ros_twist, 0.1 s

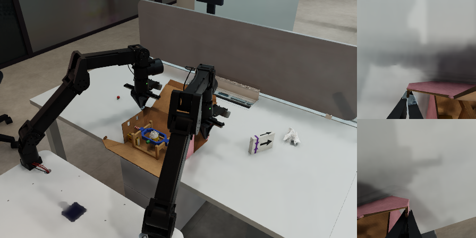R 425 -185 83, -9 -14 -99, -27 -95 16, 3. L 441 140 81, -2 3 -100, 3 -100 -3, 3. Camera -411 -663 833, 67 48 -57, 58 -81 0

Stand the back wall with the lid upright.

right_twist: {linear: {x: -0.007, y: 0.002, z: 0.007}, angular: {x: 0.06, y: 0.04, z: -0.03}}
right_gripper: {position: 0.000}
left_twist: {linear: {x: 0.000, y: 0.000, z: 0.000}, angular: {x: 0.00, y: 0.00, z: 0.00}}
left_gripper: {position: 0.000}
